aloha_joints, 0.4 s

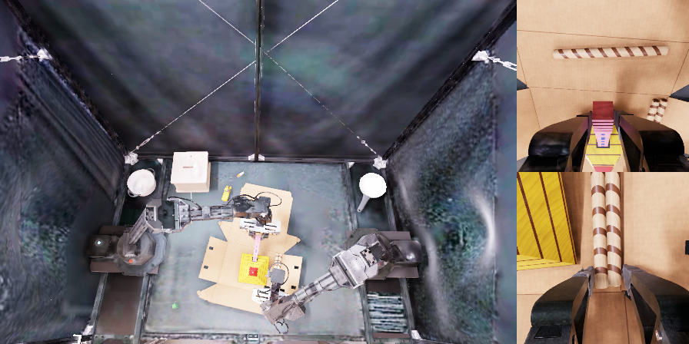R joints 29 32 -3 -20 78 137, -146 -73 18, 42 -10 -90, -19 -98 2, 25. L joints 11 31 -16 -11 79 -70, 43 -9 92, -18 3 -98, -13 -99 -1, 21. Camera -224 7 1250, 43 -1 -90, 1 -100 2
[0.190, 0.535, -0.277, -0.188, 1.371, -1.230, 0.30, 0.502, 0.563, -0.045, -0.349, 1.361, 2.398, 0.36]

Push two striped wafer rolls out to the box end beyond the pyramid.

[0.190, 0.535, -0.277, -0.188, 1.371, -1.230, 0.00, 0.502, 0.560, -0.064, -0.362, 1.376, 2.403, 0.00]
